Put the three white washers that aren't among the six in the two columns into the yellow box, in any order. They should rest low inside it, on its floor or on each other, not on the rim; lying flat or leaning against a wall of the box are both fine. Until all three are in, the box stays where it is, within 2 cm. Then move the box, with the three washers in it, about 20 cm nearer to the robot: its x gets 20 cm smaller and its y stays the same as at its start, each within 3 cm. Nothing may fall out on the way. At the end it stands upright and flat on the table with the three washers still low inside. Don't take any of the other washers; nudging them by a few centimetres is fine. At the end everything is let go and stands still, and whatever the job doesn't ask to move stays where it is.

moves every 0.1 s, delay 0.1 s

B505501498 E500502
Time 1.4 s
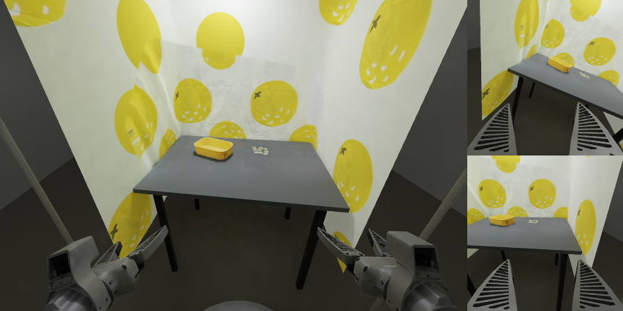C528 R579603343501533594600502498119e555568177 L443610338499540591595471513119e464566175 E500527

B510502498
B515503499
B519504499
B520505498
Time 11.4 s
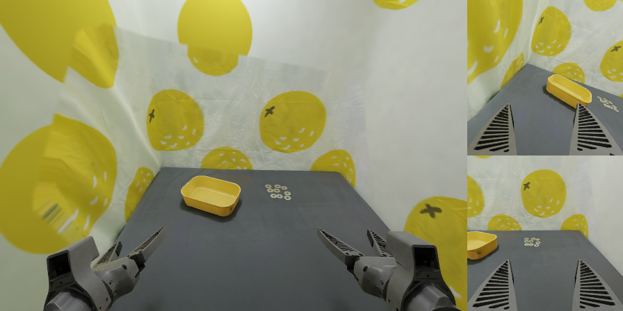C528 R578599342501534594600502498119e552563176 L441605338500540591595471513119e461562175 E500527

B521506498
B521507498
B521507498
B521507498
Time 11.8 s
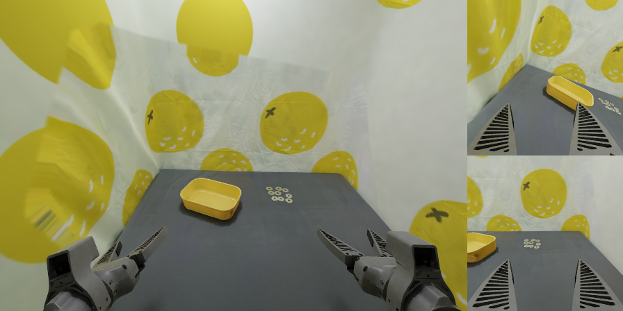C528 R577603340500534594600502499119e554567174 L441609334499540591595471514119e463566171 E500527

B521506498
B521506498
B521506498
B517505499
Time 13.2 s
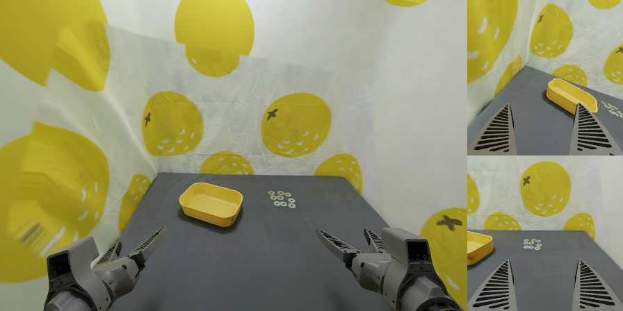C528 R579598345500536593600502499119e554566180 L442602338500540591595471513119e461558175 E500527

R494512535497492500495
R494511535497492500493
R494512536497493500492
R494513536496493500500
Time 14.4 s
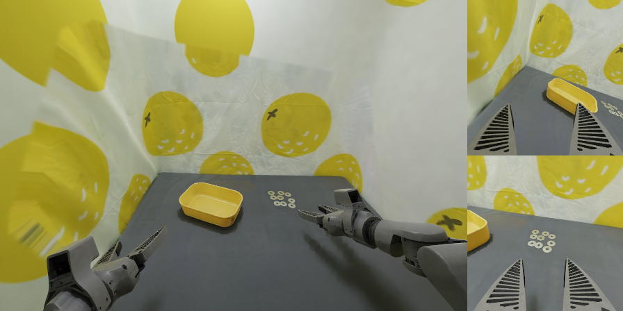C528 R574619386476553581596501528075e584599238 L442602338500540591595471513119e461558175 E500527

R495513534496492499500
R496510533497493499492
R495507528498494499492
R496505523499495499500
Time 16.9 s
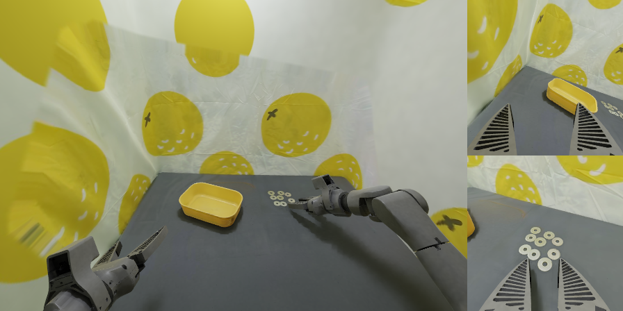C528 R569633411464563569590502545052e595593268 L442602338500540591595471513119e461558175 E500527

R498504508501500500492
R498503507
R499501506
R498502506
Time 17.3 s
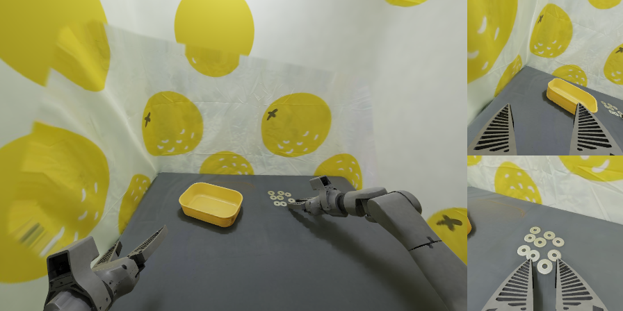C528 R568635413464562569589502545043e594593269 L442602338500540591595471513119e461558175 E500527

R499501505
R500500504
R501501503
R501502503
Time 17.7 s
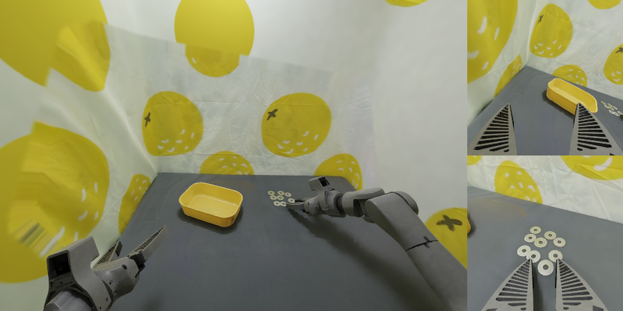C528 R567636413463562569589502545043e593593269 L442602338500540591595471513119e461558175 E500527

R502501502
R502501502501501500495
R502501502501501499495
R502500501501501499492
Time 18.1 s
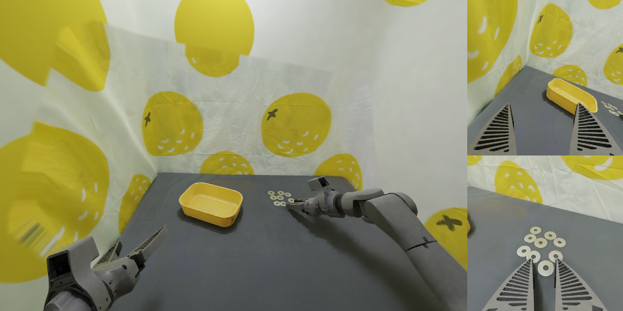C528 R567636414463562570589502545039e593593269 L442602338500540591595471513119e461558175 E500527

R502500501501501500492
R502501501500501500492
R502500501500501500492
R502500500500501500492
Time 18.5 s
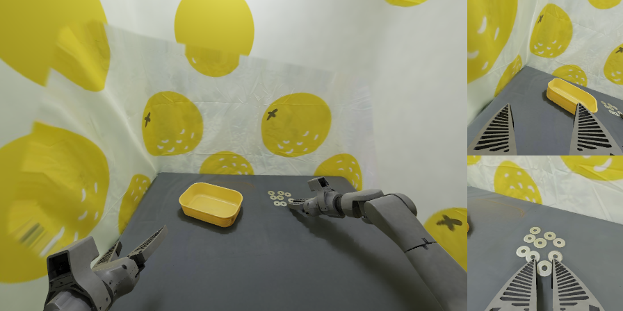C528 R567637414464562570589501545026e593593269 L442602338500540591595471513119e461558175 E500527

R501500500500500500492
R501500500500500500495
R500500500500500500495
R500500500500500500506
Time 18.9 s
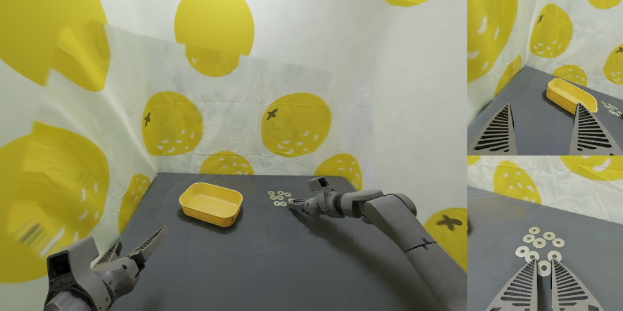C527 R567643413464562570589501545025e593600268 L441609337500540591595471513119e461565174 E500527

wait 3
R494491499501500501500
R487481499503499502500
R475466499506498503500
R468458498507498503500
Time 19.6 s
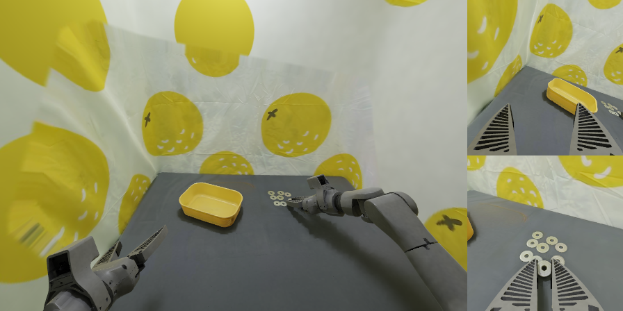C527 R563638413462559571589501546025e592601268 L441609337500540591595471513119e461565174 E500527

R459457497506497504500
R455461497505496504500
R456472498504496502500
R458480498503496501500
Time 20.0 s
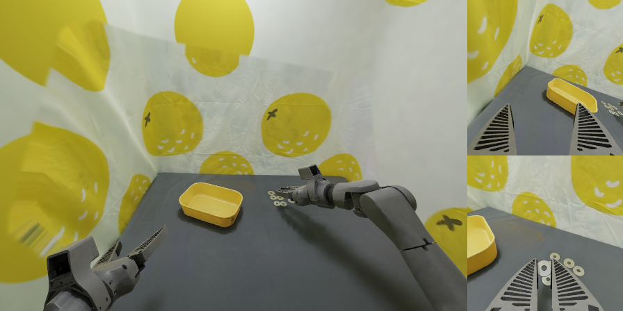C527 R549623412457552574587502549025e588602267 L441609337500540591595471513119e461565174 E500527

R461484499502497501500
R476488501
R475492501501498500500
R468495500501497500500
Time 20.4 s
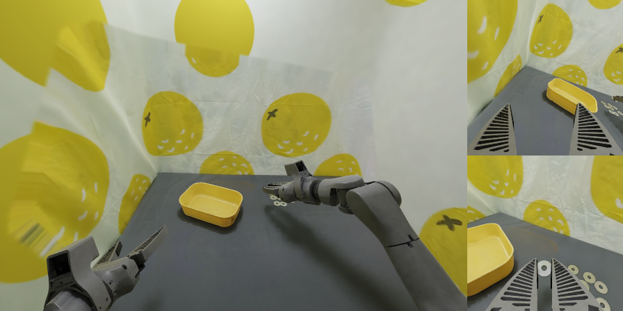C527 R536619411454550573585502553025e584603269 L441609337500540591595471513119e461565174 E500527

R461494500501497500500
R476494502
R476494501501498500500
R469495501501497499500
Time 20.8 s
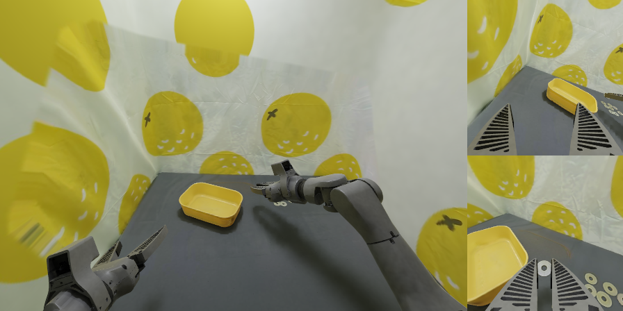C527 R523619410451550571583502556025e579603272 L441609337500540591595471513119e461565174 E500527

R462496500500497499500
R477495502
R476495502501498500500
R469497501
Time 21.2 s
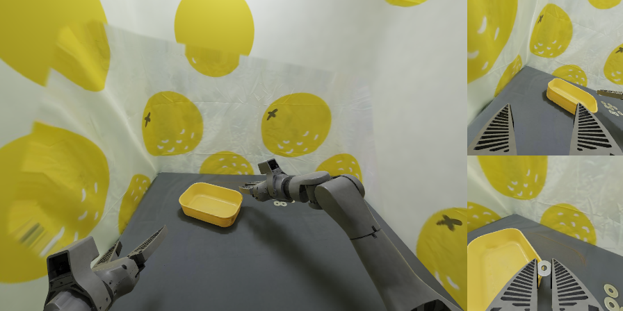C527 R511618410449551569581502559025e574603275 L441609337500540591595471513119e461565174 E500527

R462495500500497500500
R475494501e493496510
R477496503501498499500
R469501501500497499500
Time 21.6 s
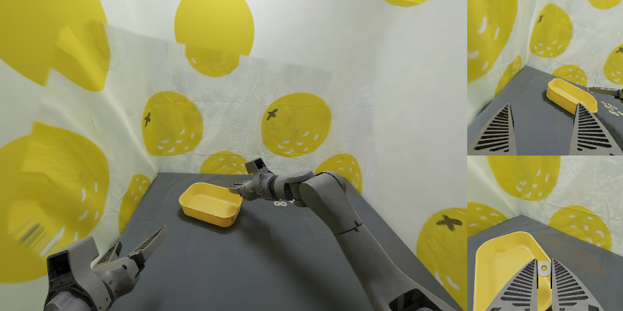C527 R501618409447552567579502561025e570602277 L441609337500540591595471513119e461565174 E500527

R462500500500497499500
R467507502499498498500
R471517502497498497500
R479517502497499497500
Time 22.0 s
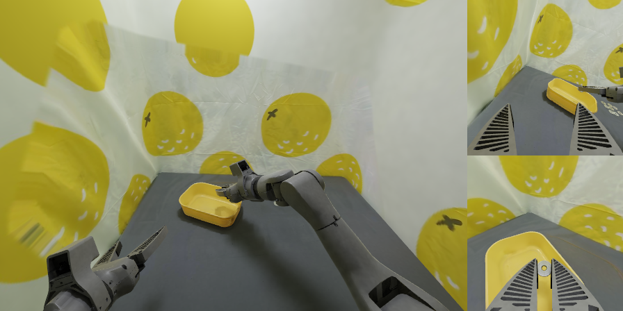C527 R487623409445555563576502564025e564600281 L441609337500540591595471513119e461565174 E500527

R485520503497500496500
R489528502496500495500
R492521502497500497500
R493516503498500497500
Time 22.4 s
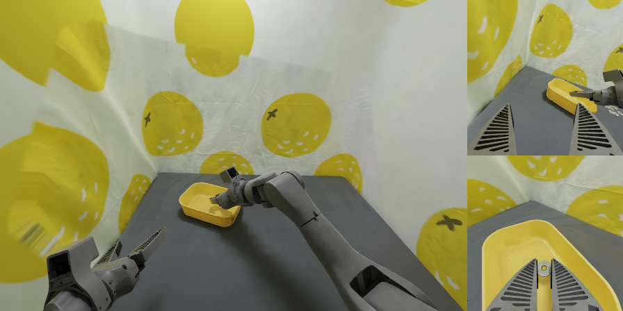C527 R481634409448562559576503565025e559599284 L441609337500540591595471513119e461565174 E500527

R492519504498500497500
R494510503499500498521
R498499504501500499521
R502486504503500500516
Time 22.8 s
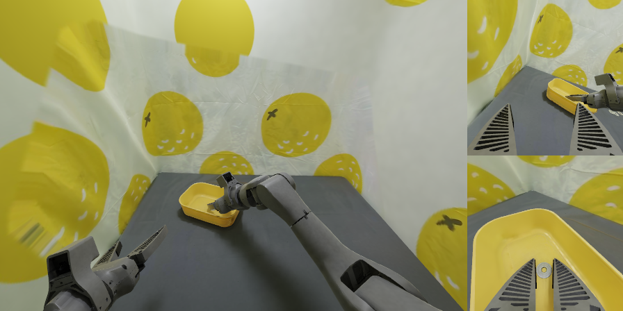C527 R479641409450565556576503565037e557597285 L441609337500540591595471513119e461565174 E500527

R507479503503500501505
R517468503504501503505
R523462502505502504500
R527462500505502505505
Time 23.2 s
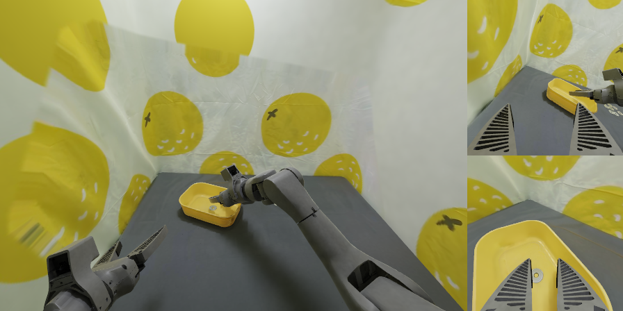C527 R484631411450561561577501563048e560598285 L441609337500540591595471513119e461565174 E500527

R530464499505502505500e525505492
R534467500505503505500e526506490
R540469503506505504500
R533476502505505503500
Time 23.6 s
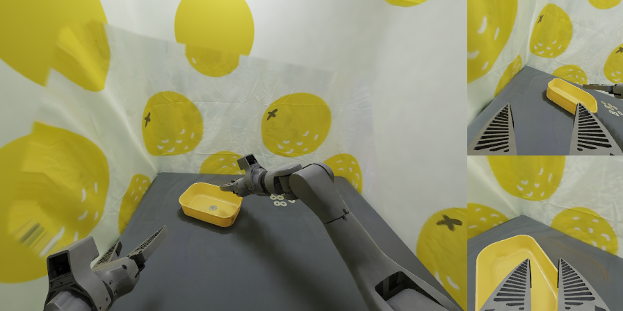C527 R495617412448554566579502561051e567600283 L441609337500540591595471513119e461565174 E500527

R523481500504503502500
R511489499502501502500
R503496499
R497498498
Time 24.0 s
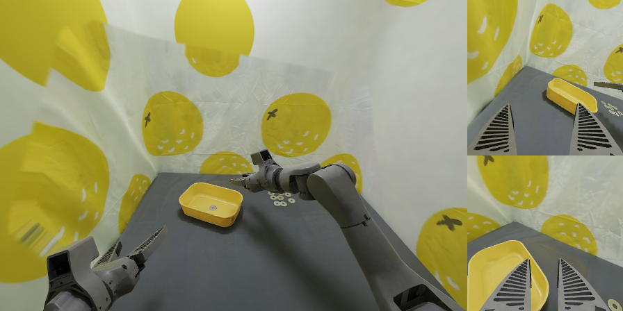C527 R507610413450549572582501557051e572601279 L441609337500540591595471513119e461565174 E500527

R497497499
R497497499
R497497499
R498498499
R498498499
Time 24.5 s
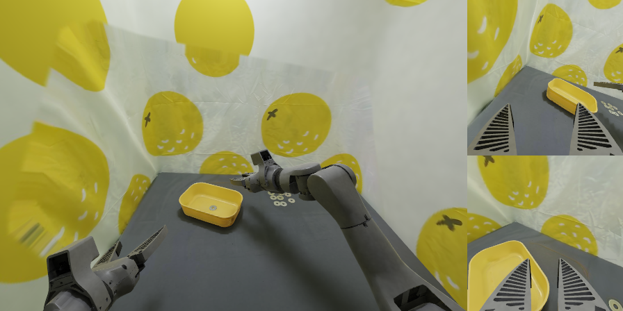C527 R506609413450548572582502557051e572601279 L441609337500540591595471513119e461565174 E500527

R499498499
hold
hold
hold
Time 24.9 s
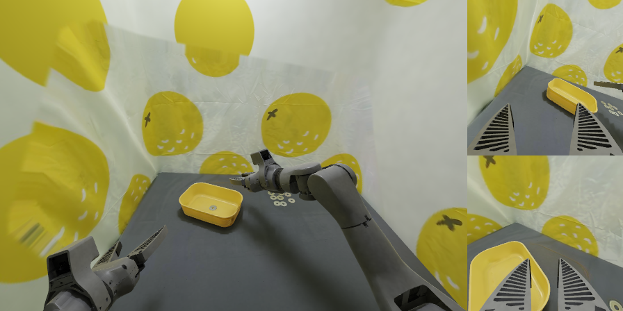C527 R506609412449548571582502557051e572601279 L441609337500540591595471513119e461565174 E500527

hold
R517510504499504499500e504501496
R562534512495513498500e517503489
R619558518491525496500e533503481
R652568511490531494500e542501476
R598544502494519495500e527501483
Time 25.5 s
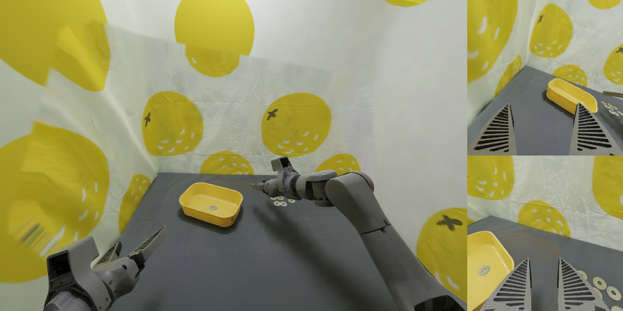C527 R537623417466555577593505538051e579602275 L441609337500540591595471513119e461565174 E500527

R585535494494516495500e522499485
R573525494496514497500e519498489
R551517496498510497500e512499492
R513507498499503499500
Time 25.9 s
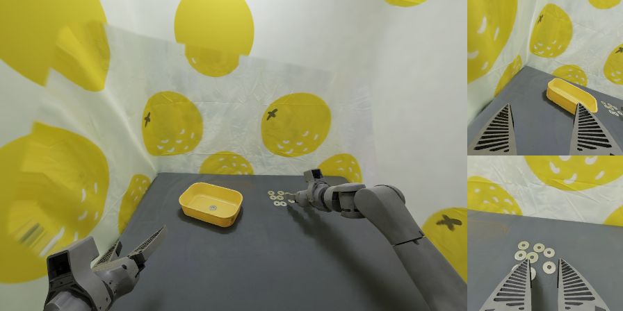C527 R569635416485561578599502517051e588601270 L441609337500540591595471513119e461565174 E500527

R505501500
R505500501
R505500501
R505500501
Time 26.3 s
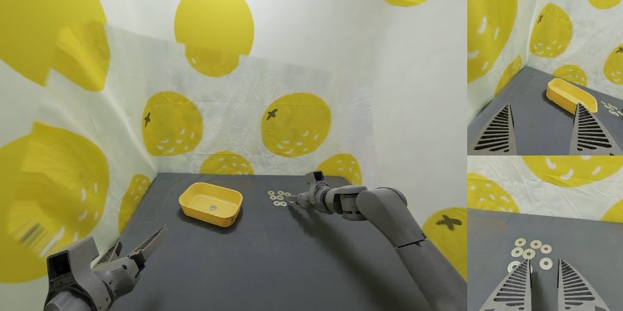C527 R570636415486561578599503516051e589601269 L441609337500540591595471513119e461565174 E500527

R503500501
R502500501
hold
hold
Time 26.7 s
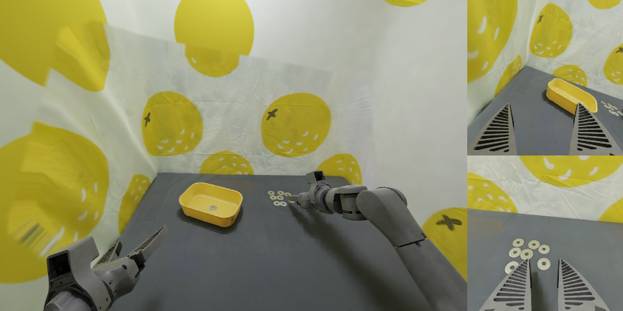C527 R571636416487561578599502515051e589601269 L441609337500540591595471513119e461565174 E500527

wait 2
R499505505
R499510509
R499507510
R497505508501499500495
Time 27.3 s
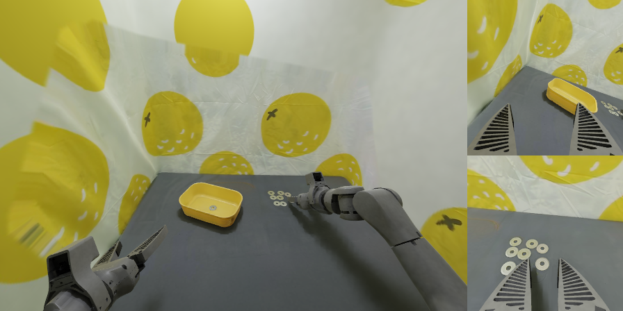C527 R572639418488562577599501514051e589601270 L441609337500540591595471513119e461565174 E500527

R495504507501499500495
R495504506500499500493
R495503506
R495502506
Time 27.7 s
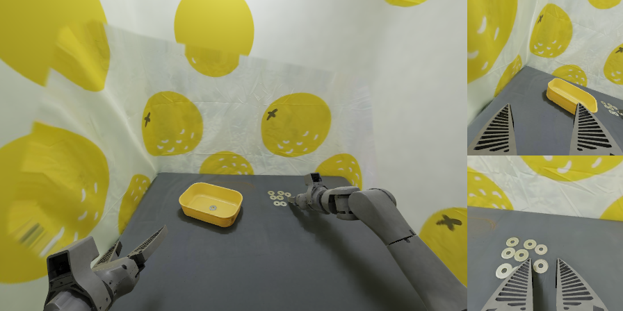C527 R572642420489562577599500514043e588601272 L441609337500540591595471513119e461565174 E500527

R494501504
R494502502
R495503501
R495503500
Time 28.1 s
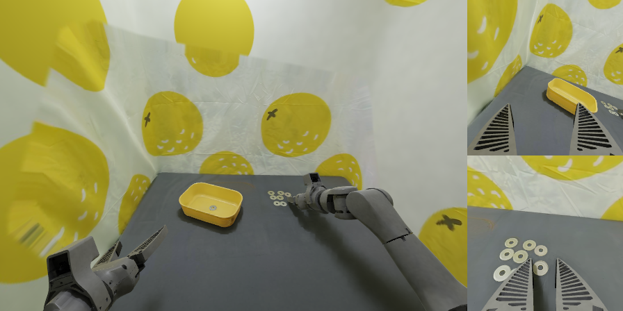C527 R572643421489562578599500514042e588601272 L441609337500540591595471513119e461565174 E500527

R495502500
R495502499500499501495
R495501499500499501495
R495501499500499501492e504499498
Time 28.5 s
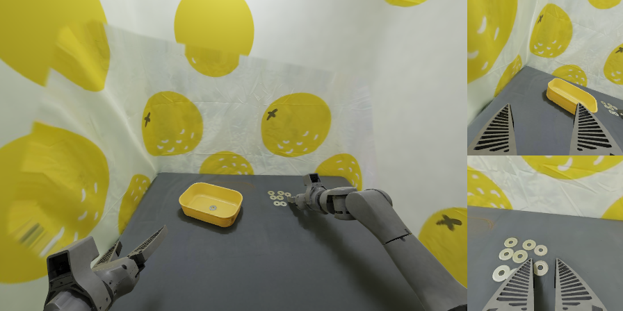C527 R572643422489562578599501514038e588601272 L441609337500540591595471513119e461565174 E500527

R495501499500499501492e504499498
R498500500501499500492
R499500500500500500492
R499501499500500500492
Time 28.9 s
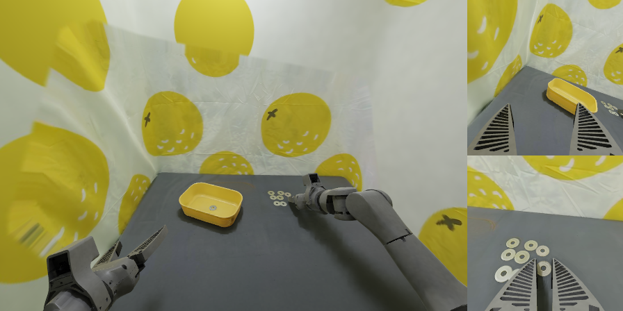C527 R571643422488562578599501515025e589600272 L441609337500540591595471513119e461565174 E500527

R499502499500500500492
R500502499500500500492
R500502499500500500493
R500501499500500500494
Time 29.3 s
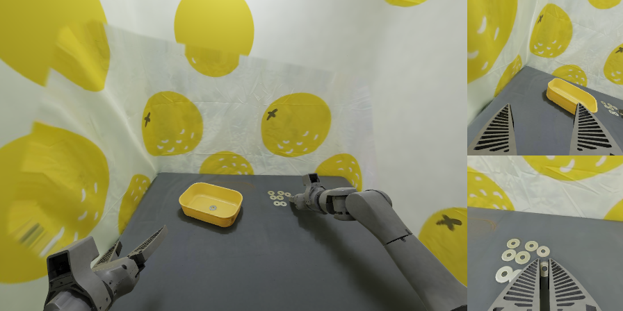C527 R571643422487561578599501515014e589600272 L441609337500540591595471513119e461565174 E500527

R500501499500500500495
R500501499499500500495
hold
hold
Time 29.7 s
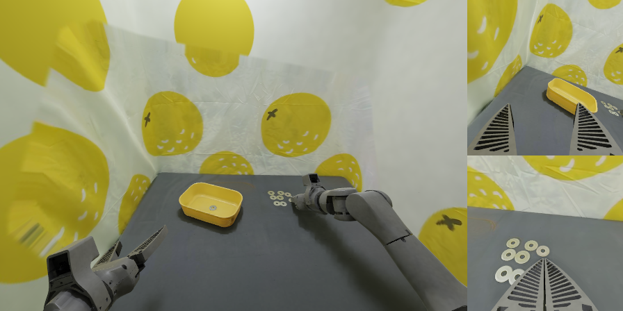C527 R571643422488561578599501515000e589600272 L441609337500540591595471513119e461565174 E500527

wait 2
R499500499500500500506
R499500500
R500500500
hold
R500500500500500500540
R500499500500500500540
R500500499500500500530
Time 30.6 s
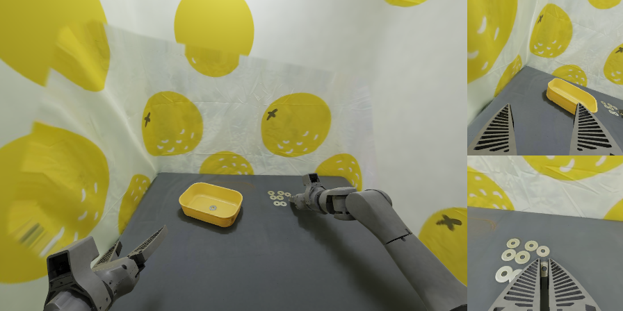C527 R571643422488561578599501515013e589600272 L441609337500540591595471513119e461565174 E500527

R500499501501500500508
R499499500
hold
hold
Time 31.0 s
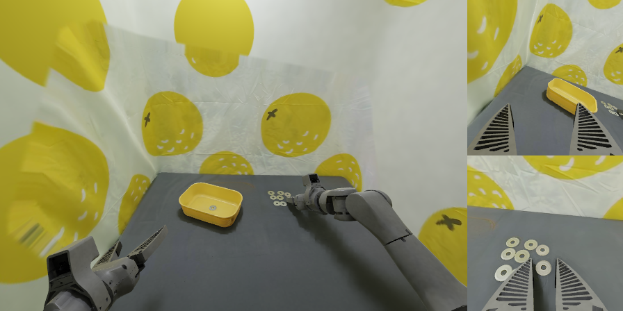C527 R571643421488562578599501515041e589600272 L441609337500540591595471513119e461565174 E500527

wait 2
R499500501
hold
R500501501
R500502501
R500502501500500500495
R500501500499500500495
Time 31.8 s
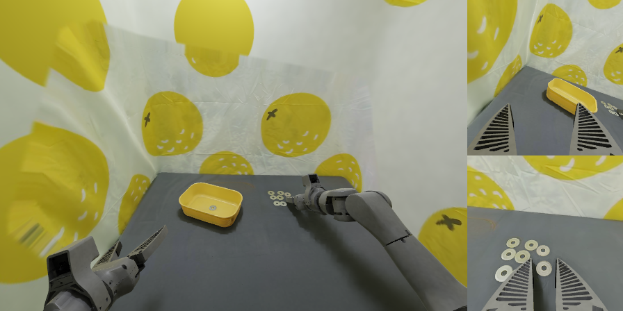C527 R571643422488561578599501515041e589600272 L441609337500540591595471513119e461565174 E500527

R500501500499500500492
R500501500499500500492
R501502500500500500492
R500500499500500500492
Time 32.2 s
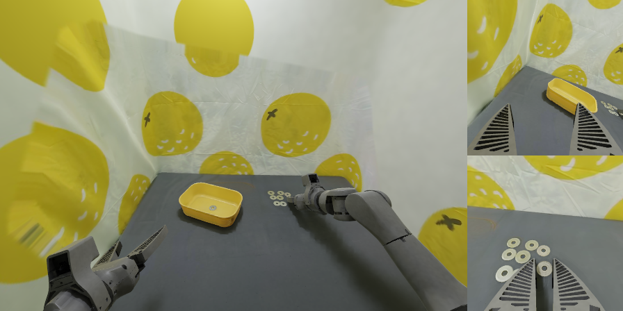C527 R571643422487561578599501515030e589600272 L441609337500540591595471513119e461565174 E500527

R500499499500500500492
R500500499500500500492
R501500499500500500492
R501500500500500500495
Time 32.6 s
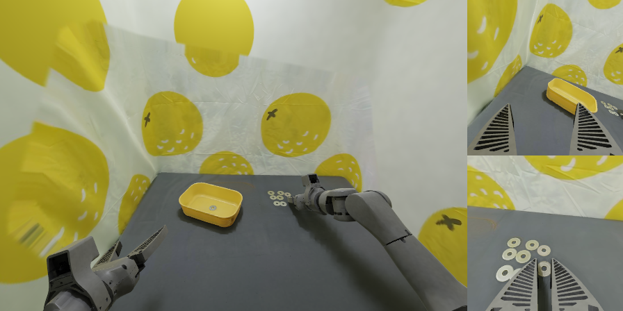C527 R570643422487561578599501515023e589600272 L441609337500540591595471513119e461565174 E500527

R501500500500500500506
hold
hold
hold
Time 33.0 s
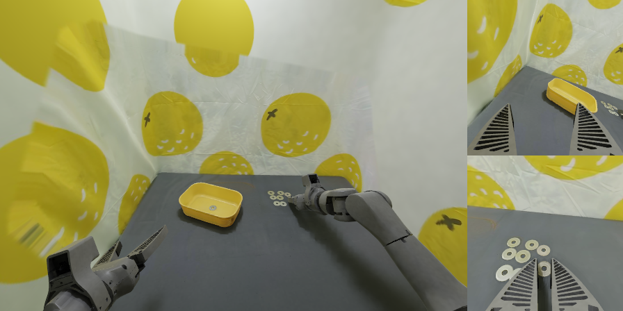C527 R571643421487561578599501515023e589600272 L441609337500540591595471513119e461565174 E500527

hold
R494491499501500500500
R488482498503499501500
R479468496505499501500
R475460494506499501500
R466459493506497501500
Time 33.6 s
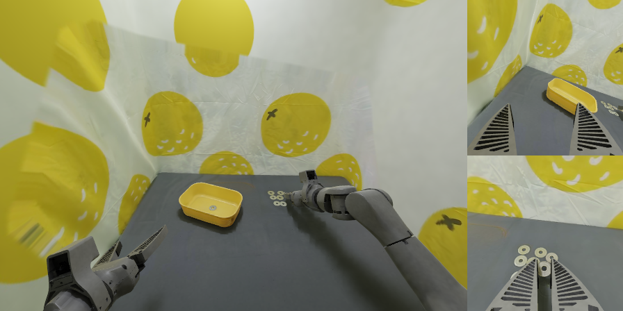C527 R564634420485557581598501518023e588601271 L441609337500540591595471513119e461565174 E500527

R463462493506497501500
R462473493504497501500
R462483493502497501500
R465486494502497500500
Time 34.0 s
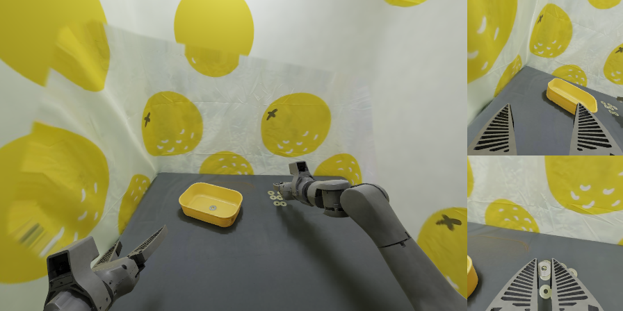C527 R549621418480551583597502522023e584603270 L441609337500540591595471513119e461565174 E500527

R465488496502497500500e493500505
R465492496501497500500e493500506
R466491497501497500500
R465492497501497500500
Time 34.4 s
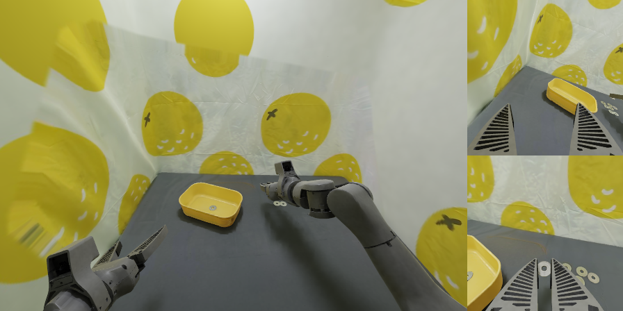C527 R536619415476551583596502527023e581603271 L441609337500540591595471513119e461565174 E500527

R463495496500497500500
R465495497500497499500
R466495497500498499500
R467495498500498499500
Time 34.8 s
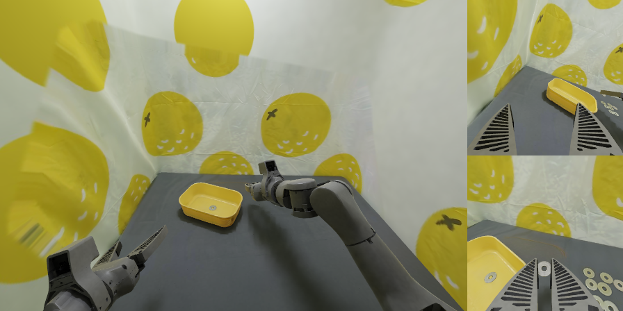C527 R519618413471551581595502533023e574603273 L441609337500540591595471513119e461565174 E500527

R466495497500497499500e492497511
R468498498500498499500e493495513
R468500499499498499500
R470501499498498499500
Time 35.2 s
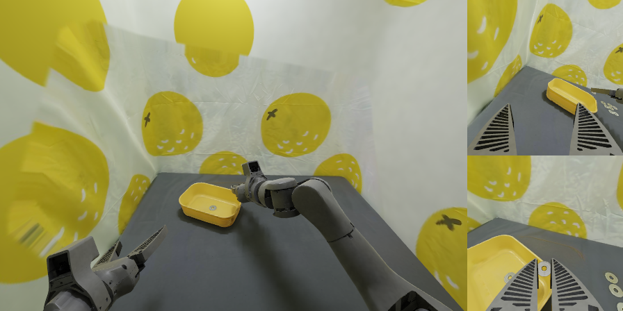C527 R505619410468553579593502537023e569602276 L441609337500540591595471513119e461565174 E500527

R473511499496498498500
R476521499493499496500
R483518500494499496500
R486520500494499497500e492491516
